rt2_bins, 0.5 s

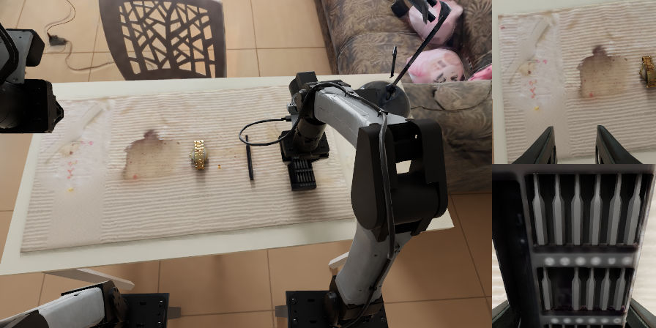R 348 -176 32, -4 -1 -100, 9 -100 1, 62. L 282 278 323, 50 1 -87, 1 -100 0, 29. Camera 3 -2 728, 43 -5 -90, -2 -100 5

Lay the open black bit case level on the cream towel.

0 129 129 114 129 129 127 198 128 128 128 128 128 128 176
